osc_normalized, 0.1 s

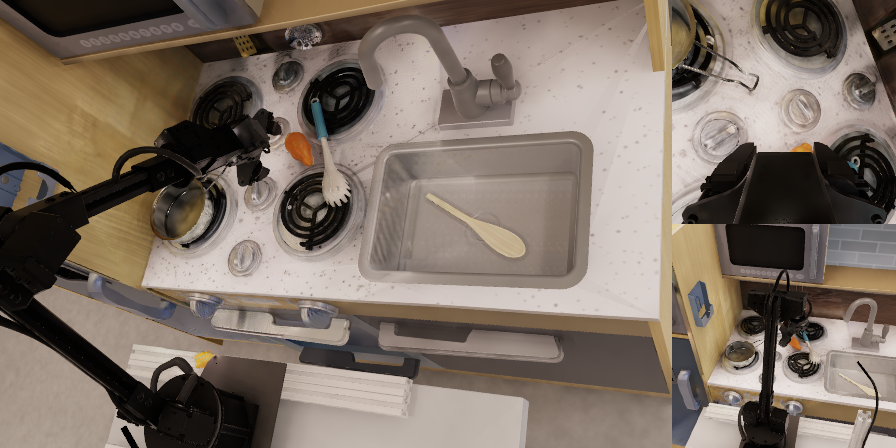R 356 14 124, 43 33 -84, 89 -33 32, 49. Camera -7 -500 767, 32 49 -81, 17 -87 -46

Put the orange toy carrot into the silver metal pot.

[0.014, -0.003, -0.007, 0.000, 0.000, 0.000, -0.80]
